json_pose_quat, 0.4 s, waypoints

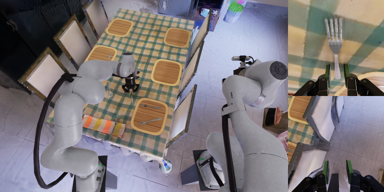R 346 -441 388, 48 -1 -88, -1 -100 0, 39. L 531 117 16, -36 -1 -93, 4 -100 -1, 30. Camera -157 43 1134, 51 -2 -86, -5 -100 -1
{"right": {"position": [0.346, -0.441, 0.388], "rotation": [0.003, 0.969, -0.004, 0.249], "gripper": 0.039}, "left": {"position": [0.531, 0.117, 0.016], "rotation": [0.001, -0.983, -0.020, 0.185], "gripper": 0.030}}

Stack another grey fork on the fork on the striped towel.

{"right": {"position": [0.346, -0.441, 0.389], "rotation": [-0.001, 0.968, -0.004, 0.251], "gripper": 0.040}, "left": {"position": [0.529, 0.117, 0.013], "rotation": [-0.003, -0.984, -0.019, 0.174]}}
